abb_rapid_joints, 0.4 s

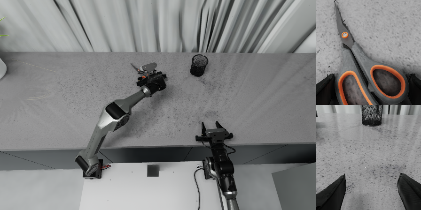R joints 2 -1 3 1 18 -4, 179 -281 49, 97 7 -24, 8 -100 3, 60. L joints -45 133 -115 47 62 -85, 487 30 12, 70 29 -65, 37 -93 -3, 85. Camera -153 -30 887, 46 0 -89, 0 -100 0
T_ROB_R: MoveAbsJ [2.3,-1.3,2.8,0.8,18.1,-3.8], vmax, fine, tool0;
T_ROB_R: g_MoveTo 60.1;
T_ROB_L: MoveAbsJ [-45.0,133.3,-114.6,46.7,62.5,-84.5], vmax, fine, tool0;
T_ROB_L: g_MoveTo 84.5;

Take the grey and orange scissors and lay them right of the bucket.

T_ROB_R: g_MoveTo 59.8;
T_ROB_L: MoveAbsJ [-44.5,128.2,-109.0,45.7,59.1,-80.0], vmax, fine, tool0;
T_ROB_L: g_MoveTo 44.1;
